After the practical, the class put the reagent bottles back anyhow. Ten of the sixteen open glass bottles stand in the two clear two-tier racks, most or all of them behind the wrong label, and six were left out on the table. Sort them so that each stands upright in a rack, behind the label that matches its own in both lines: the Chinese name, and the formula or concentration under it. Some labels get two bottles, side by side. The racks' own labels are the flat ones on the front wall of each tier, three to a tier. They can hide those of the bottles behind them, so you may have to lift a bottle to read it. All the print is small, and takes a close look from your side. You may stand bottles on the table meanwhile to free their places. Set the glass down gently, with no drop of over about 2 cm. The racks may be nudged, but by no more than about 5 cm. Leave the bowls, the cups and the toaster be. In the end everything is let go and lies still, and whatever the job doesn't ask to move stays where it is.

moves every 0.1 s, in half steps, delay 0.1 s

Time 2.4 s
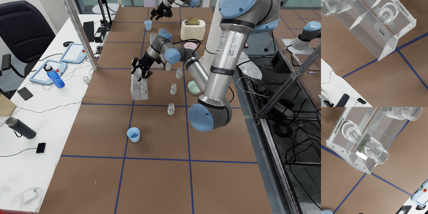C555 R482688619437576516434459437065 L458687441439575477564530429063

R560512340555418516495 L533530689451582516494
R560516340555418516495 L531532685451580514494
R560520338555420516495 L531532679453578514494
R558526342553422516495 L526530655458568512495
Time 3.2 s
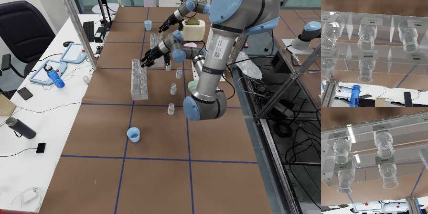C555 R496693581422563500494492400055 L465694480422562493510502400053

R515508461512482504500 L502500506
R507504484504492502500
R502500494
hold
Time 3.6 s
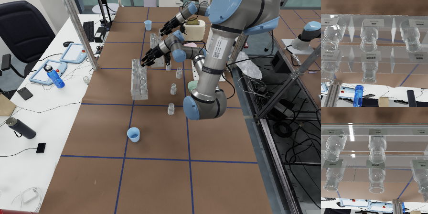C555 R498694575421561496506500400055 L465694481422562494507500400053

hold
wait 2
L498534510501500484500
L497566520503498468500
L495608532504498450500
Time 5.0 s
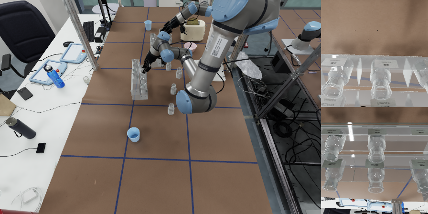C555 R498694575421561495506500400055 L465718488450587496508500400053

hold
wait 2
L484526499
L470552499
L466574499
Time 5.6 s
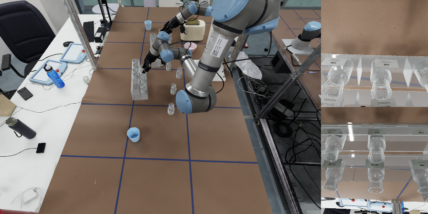C555 R498694575421561495506500400055 L464718488450587496508500400053

L466586499
L480576499
L492564500
L500542500
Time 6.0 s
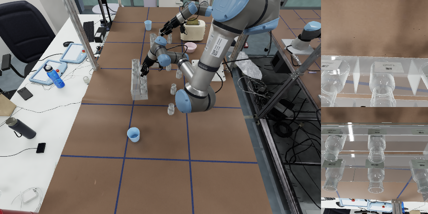C555 R498694575421561495506500400055 L460727488450587496508500400053

L504526502
L504514502500500500460
L504508502500500500460
L504506502500500500460
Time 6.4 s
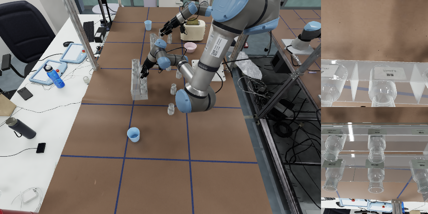C555 R498694575421561495506500400055 L460731488450587496508500400053

L504504502
L502502502500500500460
L502502500500500500461
L502458500500500500461
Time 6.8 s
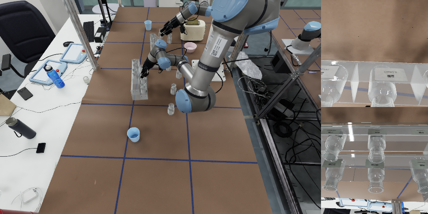C555 R498694575421561495506500400055 L460731488450587496508500400039

L502412500
L506358500
L506314498
L518314499
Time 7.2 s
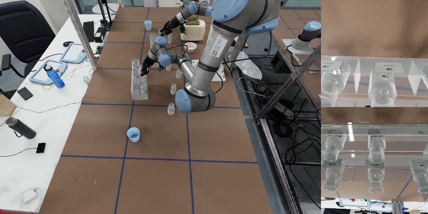C555 R498694575421561495506500400055 L461724489450587496508500400039

L528326501
L526382501
L520434499
L510468500
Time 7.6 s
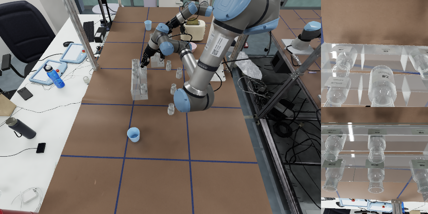C555 R498694575421561495506500400055 L463705489450587496508500400039

L504486498
L500492498
L500494498
L500496498
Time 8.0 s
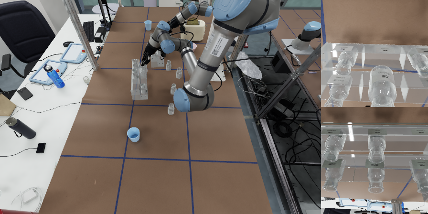C555 R498694575421561495506500400055 L464702489450587496508500400039

L500496498
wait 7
R475496485502498496500 L497484462500506500490
R451490468502496492500 L493466422500510500490
R410504439503486480500 L489444376500516500490
R375518417505480468500 L486428340500520500490
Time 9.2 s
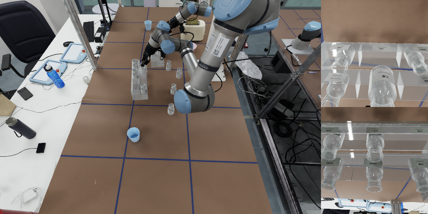C555 R496694573422563495507500400055 L464700485450587497506500400039

R354528400506476458500 L488426338500520500490
R344532388506474452500 L488430346500518500490
R370526391508480446500 L494452398500512500490
R398520396508486444500 L498472444500508500490
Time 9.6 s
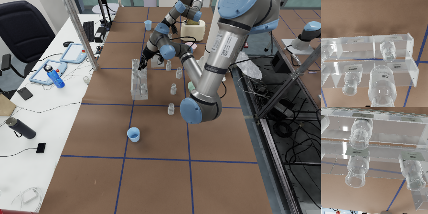C555 R483697564432572491514501401055 L462692468450587500499500400039

R421530375508494446500 L501488478
R436542348508502450500 L502496494
R447560318506512460500
R452572298505520470500
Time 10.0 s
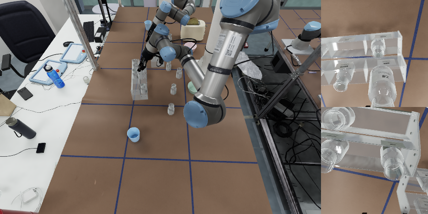C555 R469702547453588491519500402055 L462689461450587502496500400039

R458576295503522476500
R462578301503520480500
R472574333503516482500
R479568365501512484500
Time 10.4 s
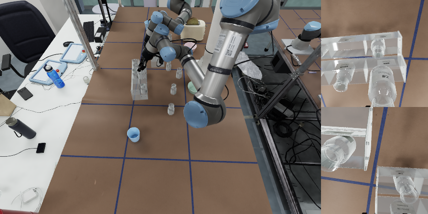C555 R464711523462593496511500401055 L462689461450587502496500400039

R489548420502508492500
R497532464500502498500
R500516490
R502508500
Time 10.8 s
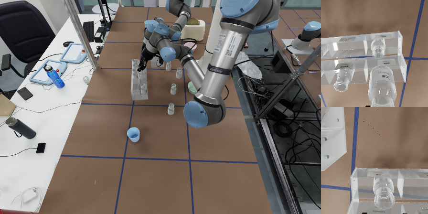C555 R462717512466594498507500400055 L462689461450587502496500400039

R502504502
R502504504
hold
hold
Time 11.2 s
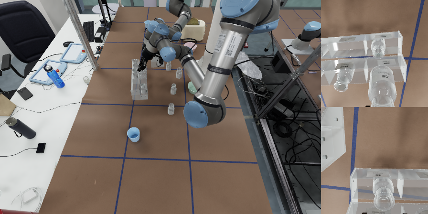C555 R462718511466594497508500400055 L462689461450587502496500400039

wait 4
R494526498
R488554496
R486576497
R486588497
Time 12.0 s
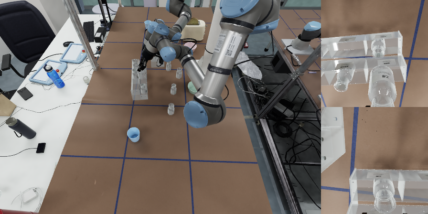C555 R461721512466594497508500400055 L462689461450587502496500400039

R490574496
R496558496
R498538496
R500520496
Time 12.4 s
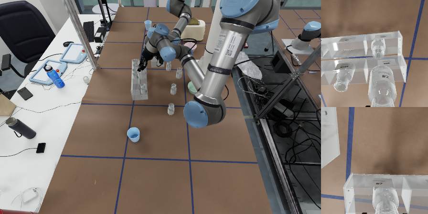C555 R460730512466594498508500400055 L462689461450587502496500400039

R500510498500500500460
R500504498500500500460
R500502498500500500460
hold
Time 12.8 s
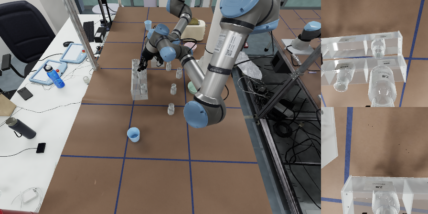C555 R460732511466594498508500400047 L462689461450587502496500400039

R500500498500500500461
R500500498500500500461
R500458498500500500461
R500416498
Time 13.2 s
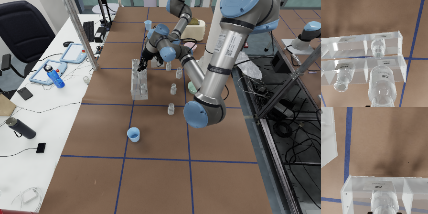C555 R460732511466594498508500400039 L462689461450587502496500400039

R504364500
R504322502
R514318509
R525324517
